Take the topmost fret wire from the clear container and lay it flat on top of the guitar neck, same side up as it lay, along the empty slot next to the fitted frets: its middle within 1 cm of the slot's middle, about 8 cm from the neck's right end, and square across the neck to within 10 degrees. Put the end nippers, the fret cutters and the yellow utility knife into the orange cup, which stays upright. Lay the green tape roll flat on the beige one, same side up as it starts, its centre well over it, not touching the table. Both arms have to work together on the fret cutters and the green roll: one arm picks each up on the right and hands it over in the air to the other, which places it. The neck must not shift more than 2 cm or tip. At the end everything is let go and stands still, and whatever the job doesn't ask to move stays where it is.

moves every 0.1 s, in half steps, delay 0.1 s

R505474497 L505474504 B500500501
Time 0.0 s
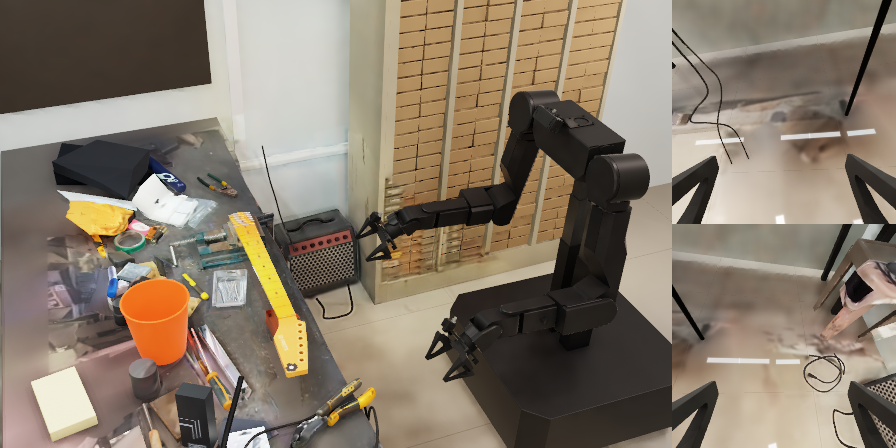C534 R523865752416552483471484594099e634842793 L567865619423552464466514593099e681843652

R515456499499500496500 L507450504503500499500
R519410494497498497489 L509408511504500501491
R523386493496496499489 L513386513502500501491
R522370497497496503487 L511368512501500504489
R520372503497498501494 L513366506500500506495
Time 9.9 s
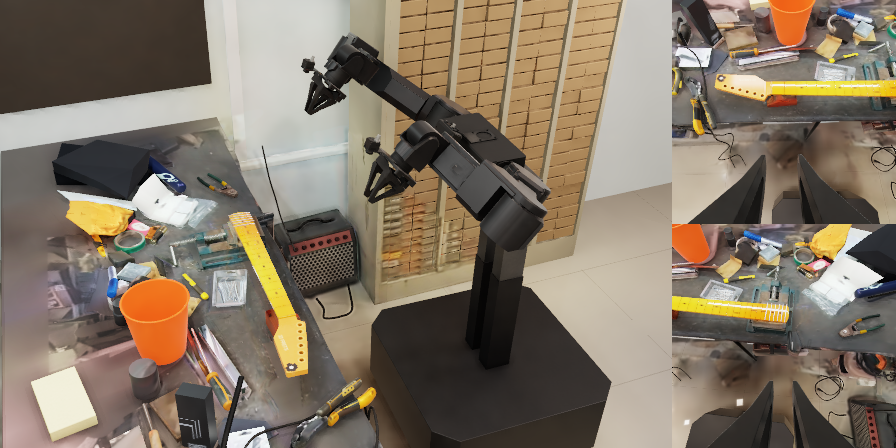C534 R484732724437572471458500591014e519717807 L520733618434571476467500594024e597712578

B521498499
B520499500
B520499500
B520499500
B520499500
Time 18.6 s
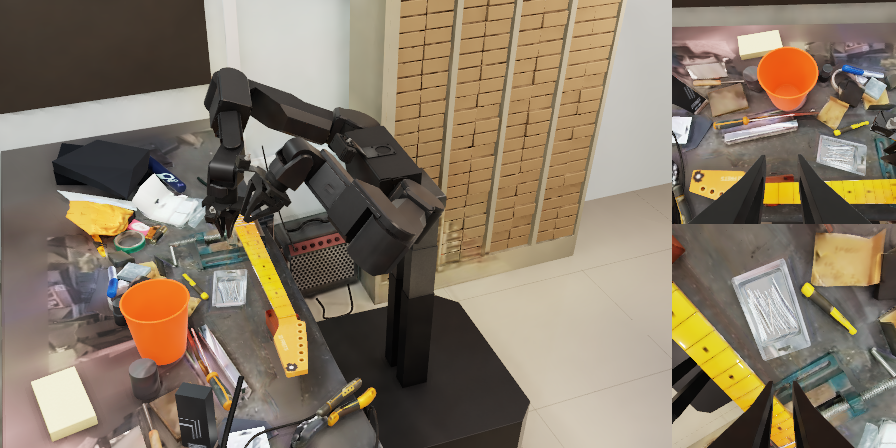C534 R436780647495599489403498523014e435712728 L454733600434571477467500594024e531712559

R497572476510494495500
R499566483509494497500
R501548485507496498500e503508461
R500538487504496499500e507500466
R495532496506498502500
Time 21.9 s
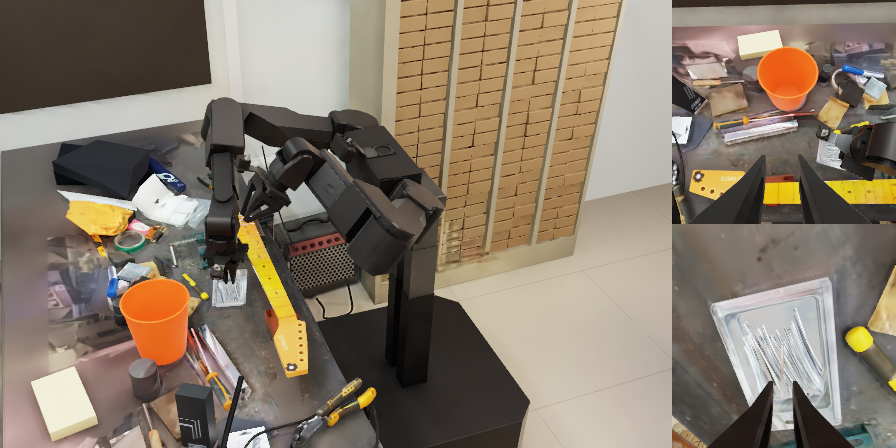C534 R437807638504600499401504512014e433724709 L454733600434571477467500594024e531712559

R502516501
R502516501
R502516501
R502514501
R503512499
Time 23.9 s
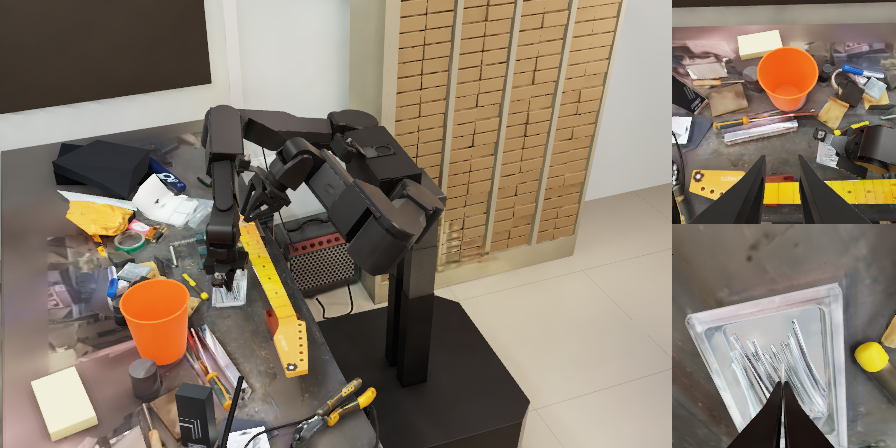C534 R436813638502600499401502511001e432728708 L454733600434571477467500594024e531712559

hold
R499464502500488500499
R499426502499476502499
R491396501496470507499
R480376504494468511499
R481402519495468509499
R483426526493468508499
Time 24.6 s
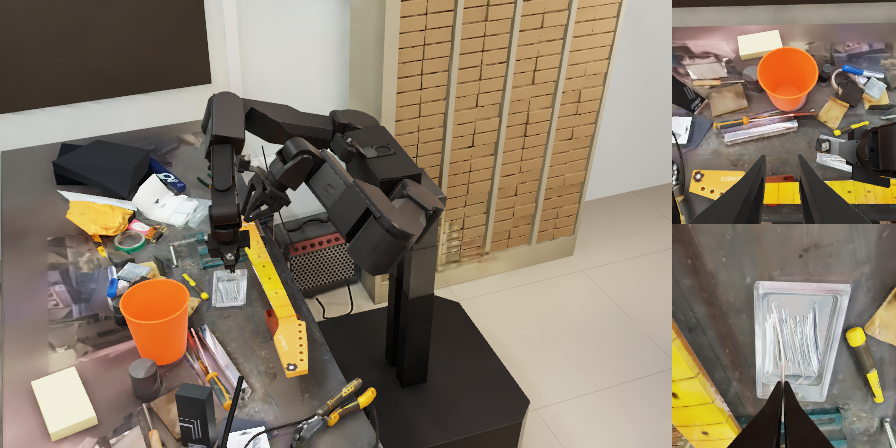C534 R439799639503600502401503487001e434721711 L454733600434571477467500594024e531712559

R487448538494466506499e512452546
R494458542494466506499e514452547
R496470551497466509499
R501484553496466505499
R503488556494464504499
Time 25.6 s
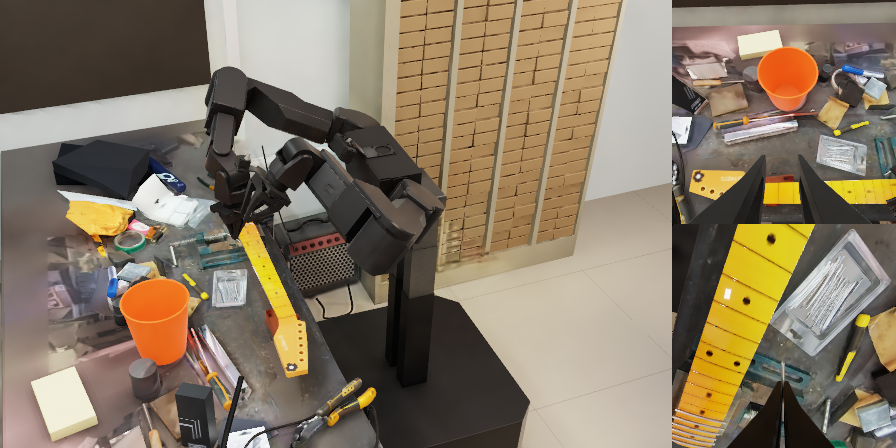C534 R439787659496600491433491426001e434713734 L454733600434571477467500594024e531712559

R510484547495464503499
R505484548492466504499
R507488549492464504499
R511492550493464502499
R510492547495464503499
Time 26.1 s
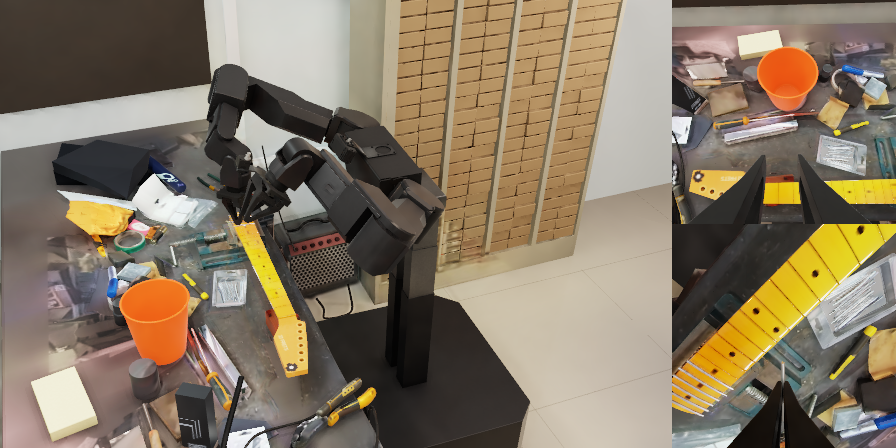C534 R440784671496599486463485408001e434717746 L454733600434571477467500594024e531712559

R510492546495464503499
R509496543497464501499
R510500539502464501499
R504504531508466503499
R504506527509466503499
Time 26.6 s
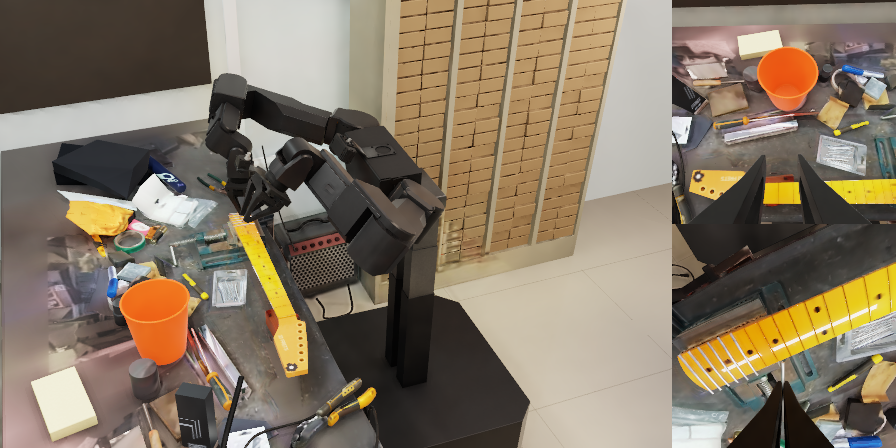C534 R442785681499599487497487401001e432725754 L454733600434571477467500594024e531712559

R503510518514468503499
R515498520520464504499
R510504514520464509499
R522514518522468503499e509464467
R513514513515478505499e513462475
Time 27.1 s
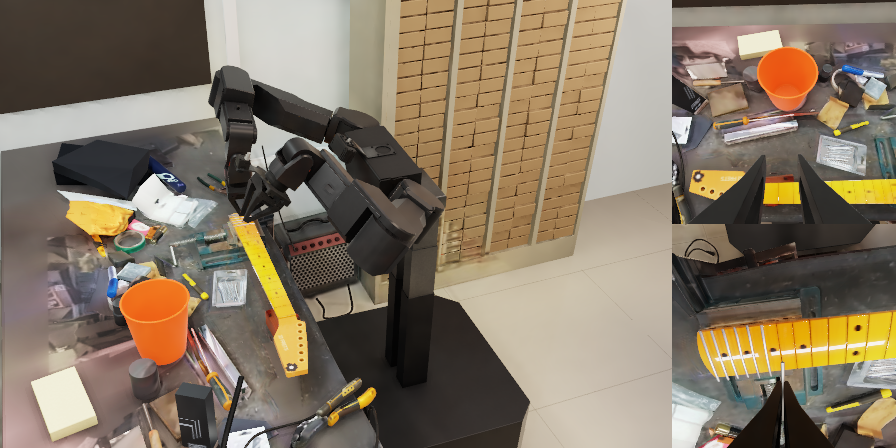C534 R441788685500600500523500403001e434718751 L454733600434571477467500594024e530712559

R512508508509484503499
R504506508506492502499
R504508508503496503499
R505508504e517462487
R506510500e523452482
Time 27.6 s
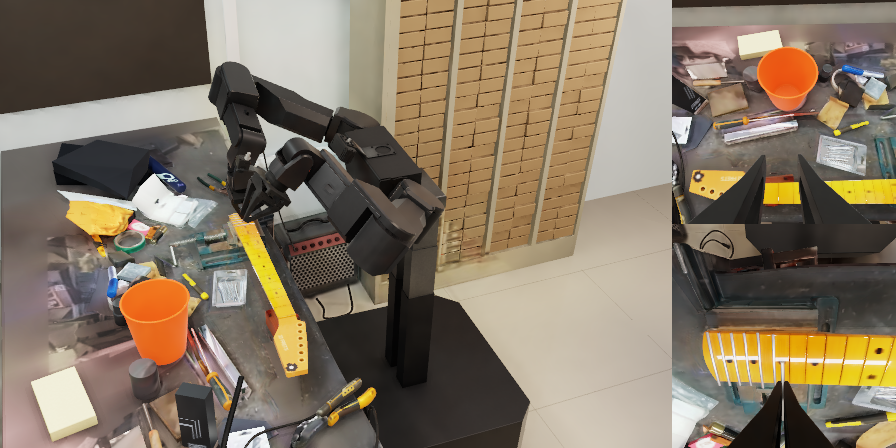C534 R443792686500600504531504405001e435714747 L454733600434571477467500594024e530712559

R493502508506498506499
R499504502
R499508502
R500508500e516468482
R502506501e518464483
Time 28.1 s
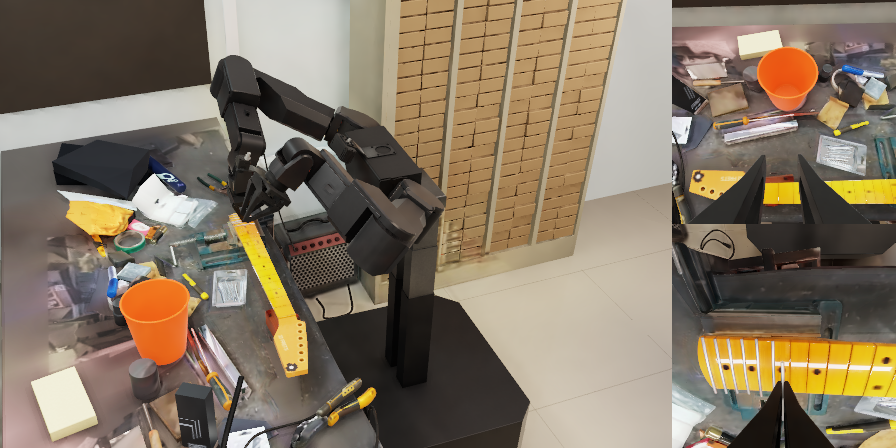C534 R443795687500600505532505405001e437710745 L454733600434571477467500594024e530712559

R493494508504502506499
R496492499
R500494500
R498494499
R500494500
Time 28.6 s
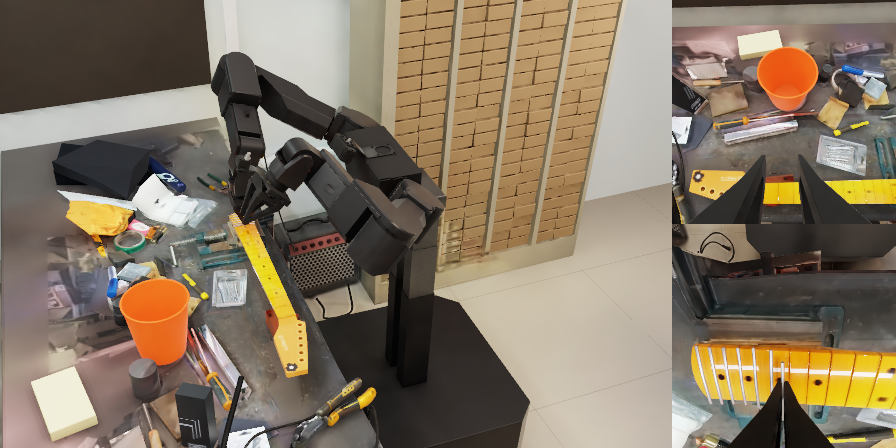C534 R443796687499600506532506405001e438707743 L454733600434571477467500594024e530712559

R498492499
R500494500
hold
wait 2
R505502497
R509506497500498500499
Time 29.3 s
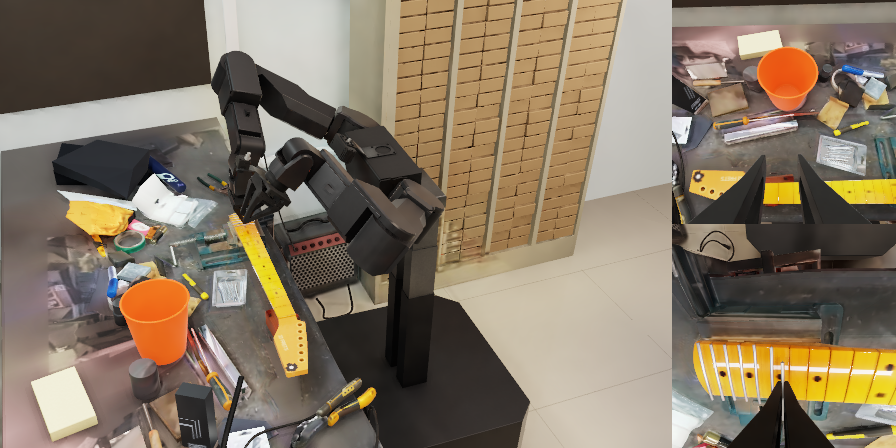C534 R443795687499600506532506405001e439706743 L454733600434571477467500594024e530712559

R509510497
R511516499e506488481
R509516499e506488481
R501516509506498502499
R503514503
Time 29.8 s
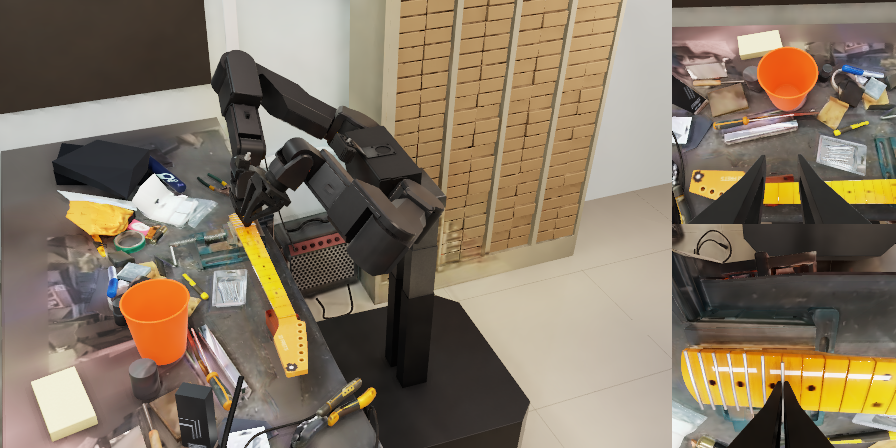C534 R444797686498600505532505405001e439705741 L454733600434571477467500594024e530712559

R507518504
R507520504
R507520504
R509524505
R509524505
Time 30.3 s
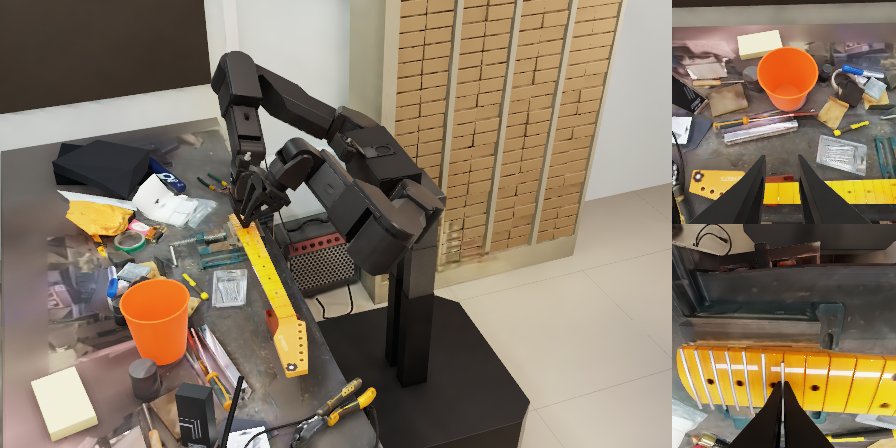C534 R443798686496600505532506405001e439705740 L454733600434571477467500594024e530712559

R500500500500500500499
hold
R500498500
R502500501
R502500501
R502500501
R502500501
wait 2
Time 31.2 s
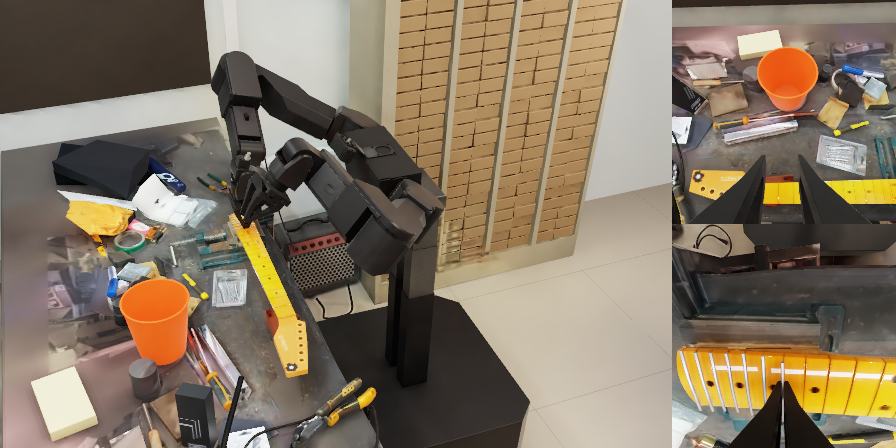C534 R443798686496600505532506405001e439706740 L454733600434571477467500594024e530712559

R499500502500500500514
R501500503500500500508
R502500501500500500505
hold
hold
hold
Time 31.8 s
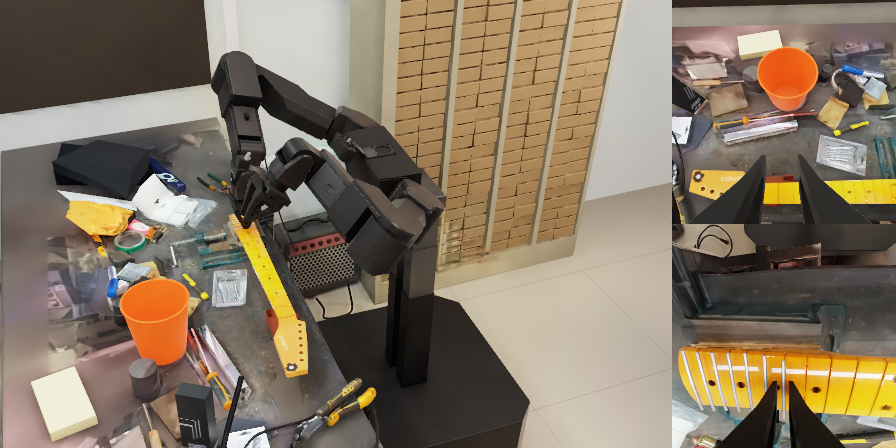C534 R443798686496600505532506405008e439705741 L454733600434571477467500594024e530712560

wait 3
R501482503 L481512519499508491500
R499462502 L465524537497518484500
R487450506494506500500 L449534551495524477500
R478450514489514496500 L449532551494524479500e448484525
R475464517489514496500 L460520537498516487500e466476525
R469460523485518495509 L460516531494516487500
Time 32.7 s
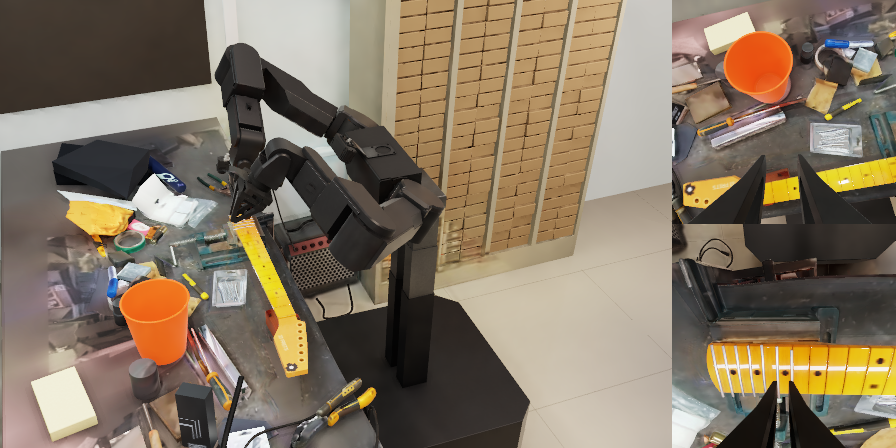C534 R443791689502600504529503404008e443702747 L445739609441579485484508598024e520711563

R465452530482524490509 L457522541494520481500
R459454529483524494506 L461522535497514484500
R460464537487526496509 L461532535497516482500e462478532
R461472553487528494508 L458534539494520479500e465474537
R460476552489528496505 L460518527492514487500
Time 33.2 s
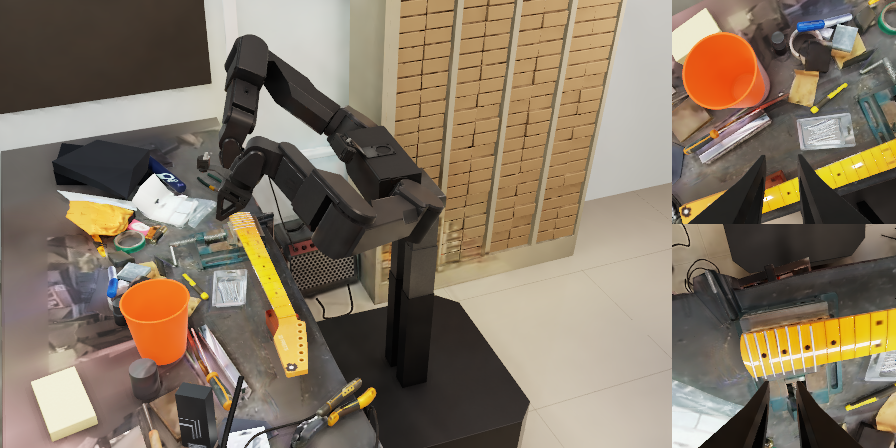C534 R439783697510599492513491401022e447703763 L437746619450586491504513599024e511708569

R462486557491528495510 L460512531495514490500
R466492565493526496510 L462520532496516486500e467478537
R458494575492530497506 L460532537496516482500e460476546
R463496574493530496511 L461526529490514484500
R463498572495530496510 L460518531494516485500
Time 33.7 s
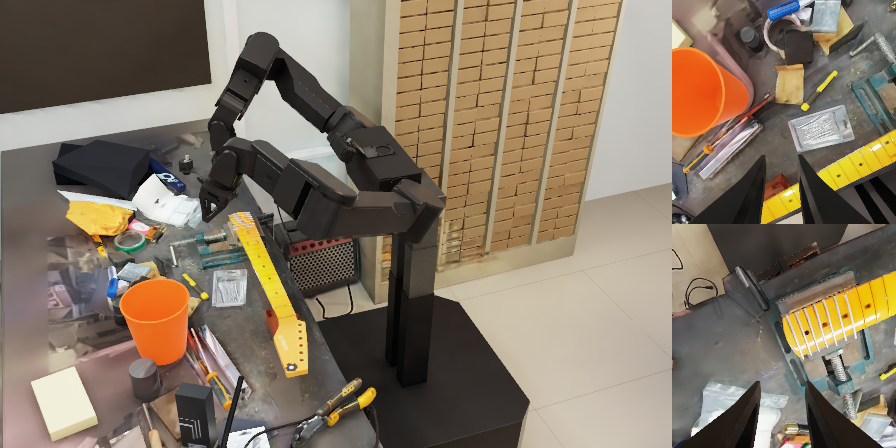C534 R432781712513598484492485401036e454707781 L428751628460591493523517596024e502704577

R462500576494530498506e529542566 L460526533497516484500
R471500549496522499500e516536547 L471528518499508489500e475484536
R477500545492522497511 L475532519497508489500e478480541
R475502557496522494510 L473524518491514489500
R466504577493530496506 L462528532496516486500
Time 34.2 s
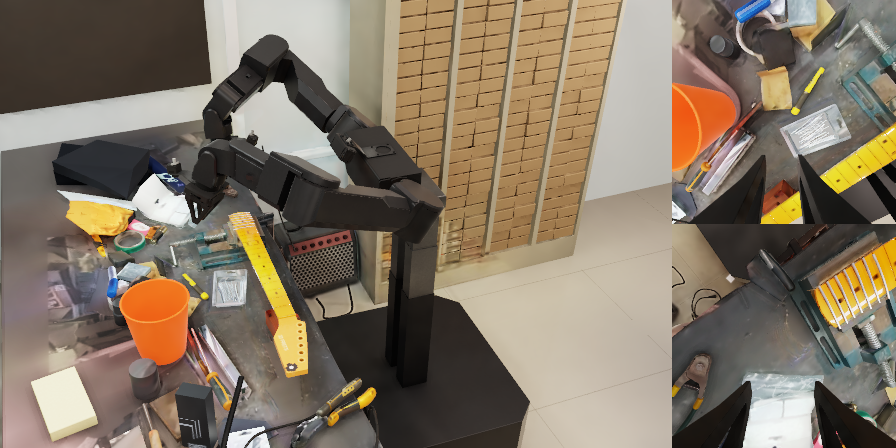C534 R427781725513597479475482405050e460714793 L421757635470595495538516591024e494702586

R474502554494524498500 L472524520499508491500
R472500552496522499510 L475534519499510489500e470498539
R470502564497524497510e522534535 L475538525496516486500e468496546
R465504581495532496506e529544545 L467542525492514485500
R477502549492522497500 L473524518498510493500
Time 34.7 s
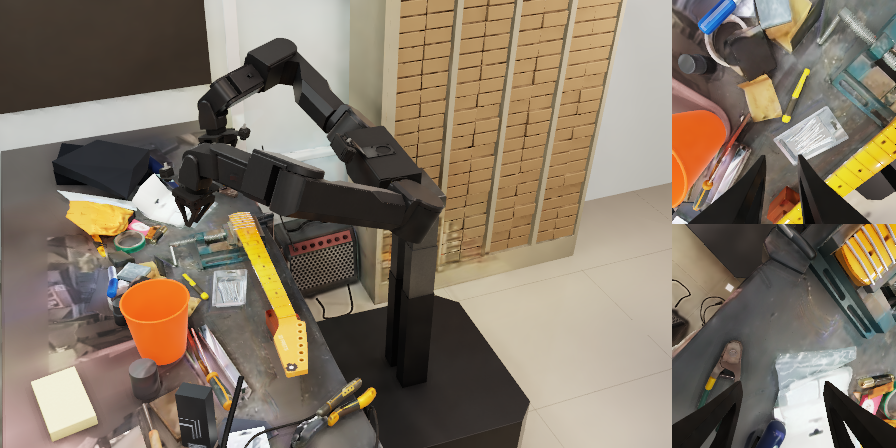C534 R422782740511596474458481411062e465719801 L416765642480598497552513584024e486703595

R478516547499520496508 L476538515499510491500
R476526559502522494508 L477548518497516489500e465518537
R471536577502530494500 L472560527499516485500e455524548
R482524555499522496500e510536520 L482544515497508489500
R483534545504518495500e499536515 L481544513499508489500
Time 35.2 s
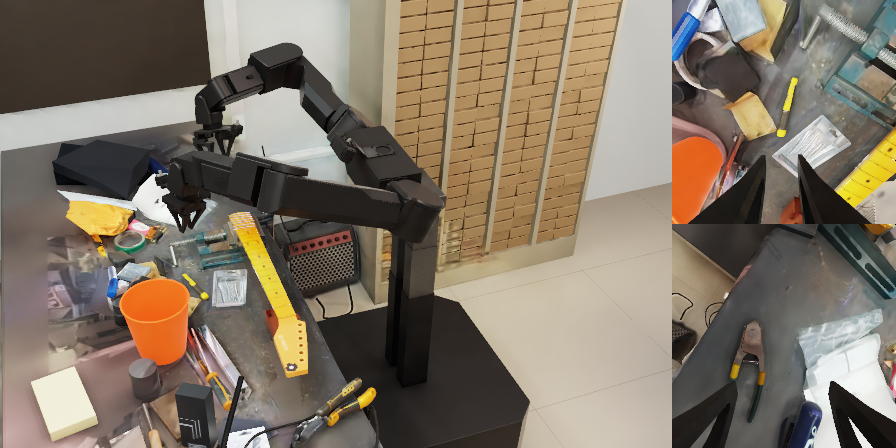C534 R418785751510595472445482419070e469724805 L411773647488599498564509576024e479706602

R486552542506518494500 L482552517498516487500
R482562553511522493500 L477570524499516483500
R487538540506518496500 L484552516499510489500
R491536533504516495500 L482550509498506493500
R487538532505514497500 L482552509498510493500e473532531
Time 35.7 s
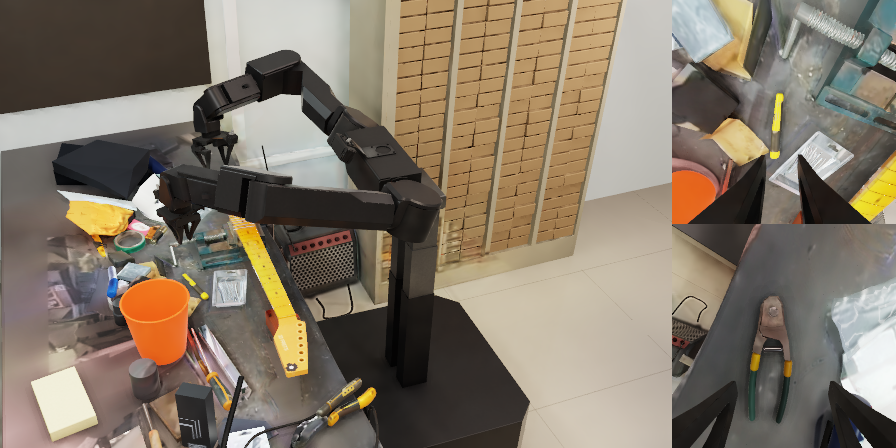C534 R414796761510597478434490425070e467731807 L408786652499600499574501567024e469717609

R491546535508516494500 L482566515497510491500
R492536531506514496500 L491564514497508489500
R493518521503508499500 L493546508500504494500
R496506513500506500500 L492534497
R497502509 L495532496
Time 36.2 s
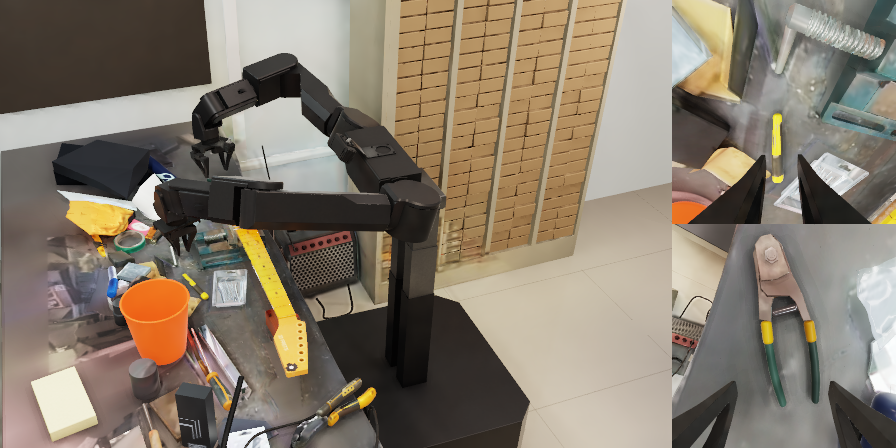C534 R413803765511598482429495429070e466733806 L405797655505600499579497561024e465724614

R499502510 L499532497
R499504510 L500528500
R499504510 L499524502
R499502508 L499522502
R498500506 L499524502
